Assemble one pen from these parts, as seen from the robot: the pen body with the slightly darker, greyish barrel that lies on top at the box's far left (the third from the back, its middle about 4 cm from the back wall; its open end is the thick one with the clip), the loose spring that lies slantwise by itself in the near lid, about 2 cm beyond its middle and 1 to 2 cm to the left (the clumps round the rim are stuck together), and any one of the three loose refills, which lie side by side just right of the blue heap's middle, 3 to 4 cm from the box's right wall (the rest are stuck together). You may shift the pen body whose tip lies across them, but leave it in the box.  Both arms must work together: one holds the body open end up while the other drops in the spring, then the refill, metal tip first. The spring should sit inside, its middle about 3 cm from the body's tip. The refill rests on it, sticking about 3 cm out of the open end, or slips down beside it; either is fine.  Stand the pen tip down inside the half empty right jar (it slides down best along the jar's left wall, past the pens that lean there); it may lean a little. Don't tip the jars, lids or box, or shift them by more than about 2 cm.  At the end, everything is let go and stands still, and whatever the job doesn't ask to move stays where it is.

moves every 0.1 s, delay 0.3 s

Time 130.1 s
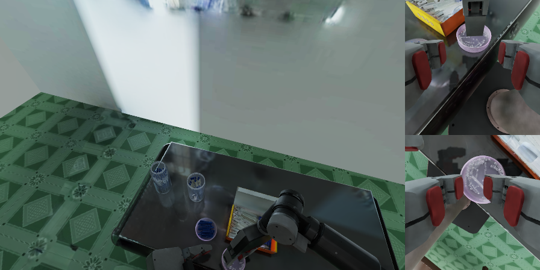C549 R533719284474595485589529534012e596622251 L514714279569568523532500405100e401625214 E500548

R502508498498499501500e509495513 L512502504500501500500
R501507499498499501500e511495514 L511503503
R503507500498499500505 L510502503
R501504500 L508502503500500500505
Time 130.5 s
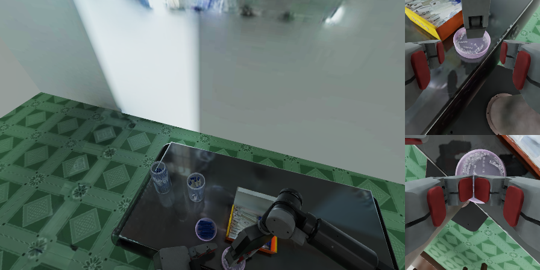C549 R533723283473594481588533535005e597621254 L519715279569568523532500405103e406625215 E500548

R500501500500500500506 L508502503500500500505
R500500500500500500506e507498504 L507502502e512499500
R501501499500500500505e507498505 L506502502e511499499
R502501501 L506501503
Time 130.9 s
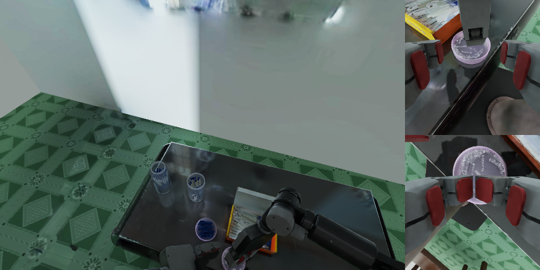C549 R534725282473594479588534535005e600619257 L523716280570568522531499405106e410625217 E500548

R500500500500500500505 L506502501
R500500500500500500507 L505502501500501500500
R500500500500500500506 L504501501
R500500500500500500505 L504501502
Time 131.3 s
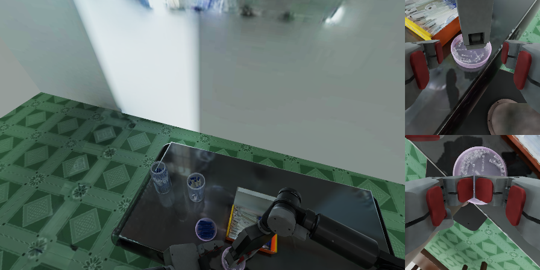C549 R534725282472594479587534535003e601619258 L526717281570568522531500405106e414625218 E500548

L503501501
R500501500500500500506 L503501501
L503501501
R500500500500500500506 L502501501
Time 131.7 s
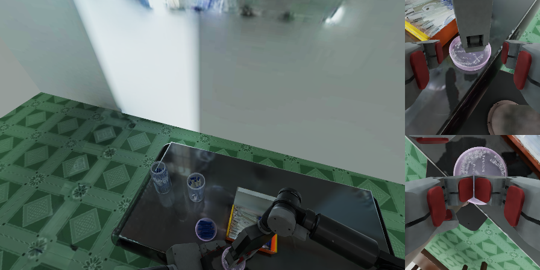C549 R534725282472594479587534535005e601619258 L528717281570568522530500405106e415625219 E500548

L502501501
R500500500500500500505 L502501501
R500501500500500500505 L502501501
R500501500500500500505 L502501501
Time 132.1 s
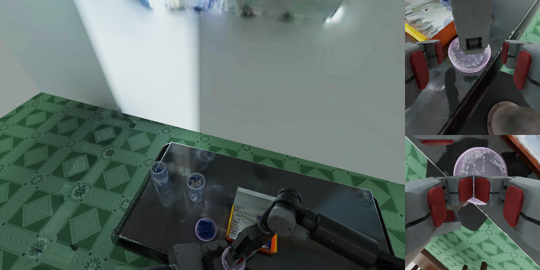C549 R534725282472594479587534535004e601619258 L529717281570568521530499405106e416625220 E500548

R500500500500500500507 L502501500
R500500500500500500505 L502500500
L502501501
R500500500500500500505 L503501501
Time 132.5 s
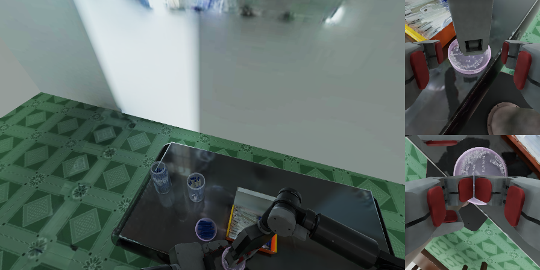C549 R534725282472594479587534535006e601619258 L530718282570568521530500405106e417625220 E500548

L502501501
L501501501
hold
hold
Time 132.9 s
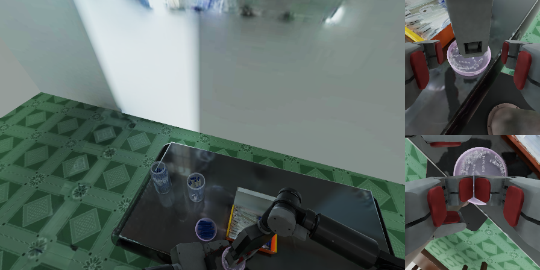C549 R534725282472594479587534535005e601619258 L531718282570568521530500405106e418625220 E500548

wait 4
L501501500
L502501500
R500501500 L501502500
L501502501
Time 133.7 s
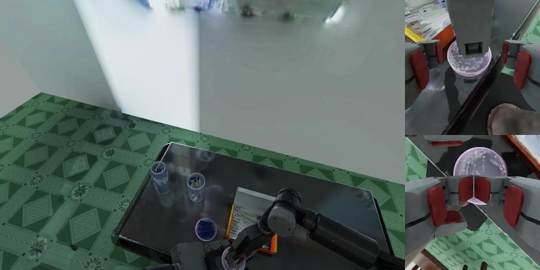C549 R534725282472594479587534535005e601619258 L531718282570568521530499405106e419624221 E500548

L501502501
R499501500 L501502501
L501502501
L501502501e497502506
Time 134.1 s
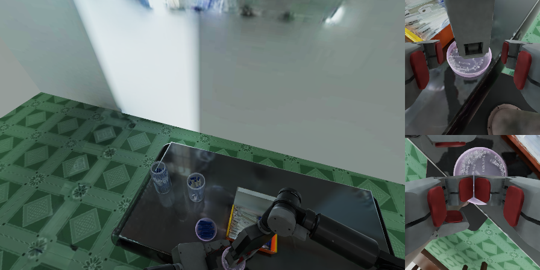C549 R534725282472594479587534535005e601619258 L531719282570568522530500405106e419624221 E500548

R500501500500499500500 L501503501e497502506
L502502500
L502502500
L501502500
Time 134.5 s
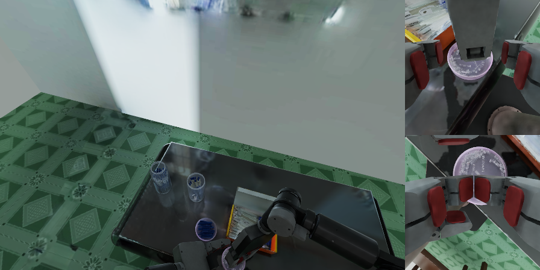C549 R534725282472594479587534535005e601619258 L533719283570568522530499405106e419624223 E500548

L501502501
R500501499 L501502501
L501502501
Re503499503 L501503501
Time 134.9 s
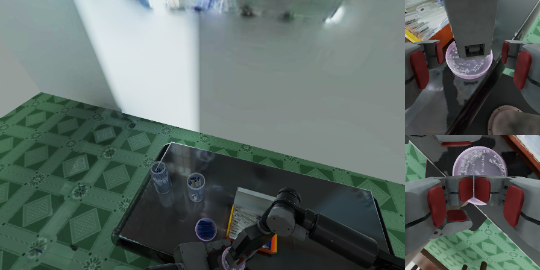C549 R534725282472594479587534535005e601619258 L533720283570568521530499405106e420624224 E500548

Re503498504 L501502501
L501502501
L502502501
R500501500 L501502501
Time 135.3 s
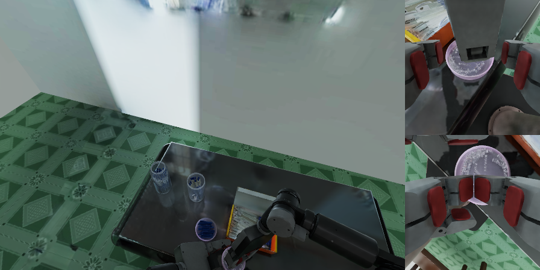C549 R533725282472594479587534536005e601618259 L533721283570568521530499405106e421624224 E500548

Le497502505
L501502500e496502505
R500501500500499500500 L501503500
R500502500 L500503500
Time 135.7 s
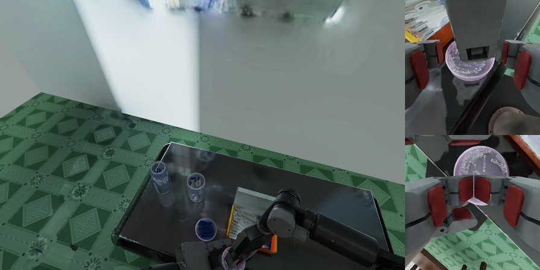C549 R533725282472594479587534536005e601618259 L534721284570568522530499405106e421624225 E500548

L500502500
R499501499 L501502500
R499501499 L501503500
L501503501
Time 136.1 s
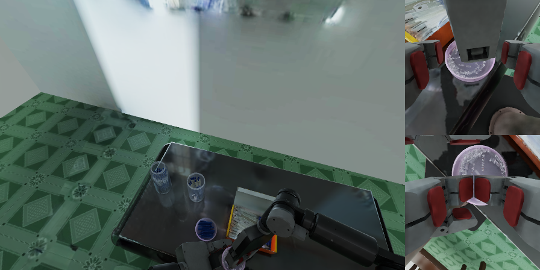C549 R534726282473594478587534536005e601618259 L534723284570568521530500405106e421624227 E500548

R500501500500499500500 L500503500
R500501500 L500502500
R499501500 L500502501
R500502500 L501502501
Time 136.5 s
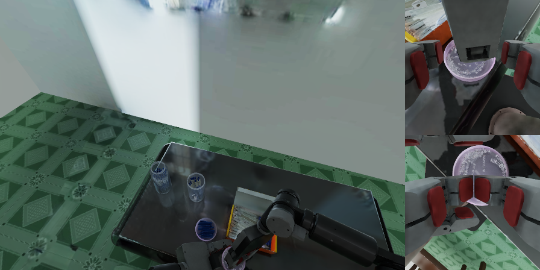C549 R534726282473594478587534536005e601618259 L534724284570568521530499405106e421624227 E500548

R500501499 L501503500
R500501499 L501503500
L500503500
R500502500500499500500 L500502500e497501505
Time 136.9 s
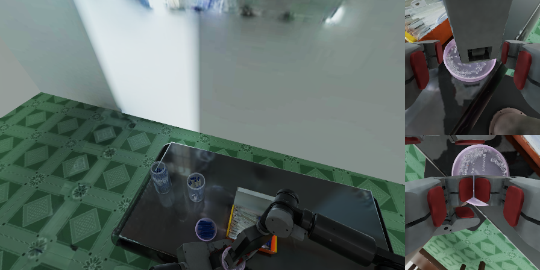C549 R534727282473594478587534537005e601618260 L535724284570568521530499405106e422624228 E500548

L501502500e498501506
R500501499 L501502500
L500503501
L500501500
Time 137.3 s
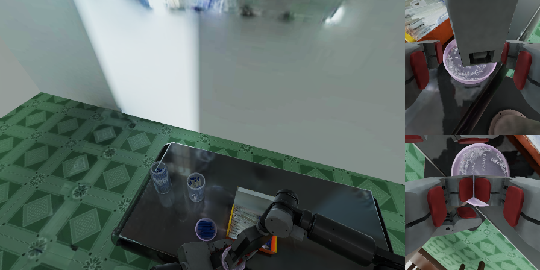C549 R534727282473594478586534537005e601618260 L535725284570568522530499405106e422624229 E500548

L500500500
hold
hold
hold
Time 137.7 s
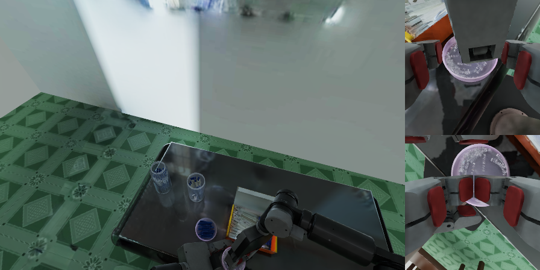C549 R534727282473594478586534537005e600618260 L535726284570568522530500405106e422624230 E500548

hold
hold
hold
R499502500
R499502500
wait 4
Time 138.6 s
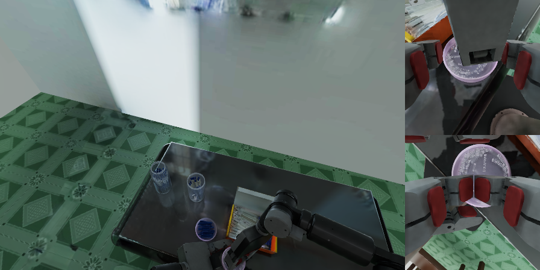C549 R533728281473594478586534537005e600618260 L535726284570568522530500405106e422624230 E500548

hold
hold
hold
R500502500
R501503501
R500501500
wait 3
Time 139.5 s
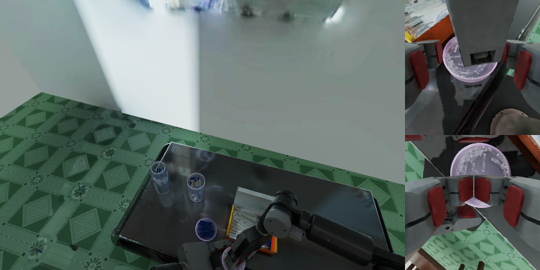C549 R533728281473594478586534538005e600618260 L535726284570568522530500405106e422624230 E500548

hold
hold
R500501501
R500502501
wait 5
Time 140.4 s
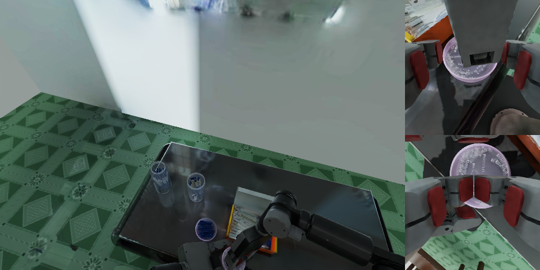C549 R533729281473594478586534538005e600618260 L535726284570568522530500405106e422624230 E500548

hold
hold
R500501500
R500502501
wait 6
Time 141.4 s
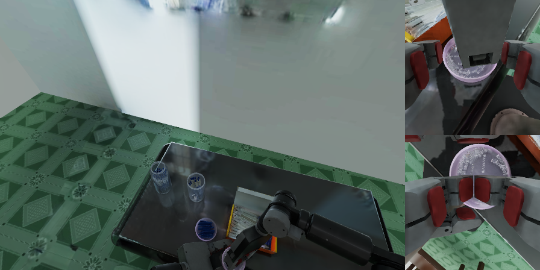C549 R533729282473594478586534538005e600618260 L535726284570568522530500405106e422624230 E500548

L500502500500501500493
L500502501500501500493
hold
L500501501500500500494
L499502502500500500494
L499502501500500500505
L500501501500500500494
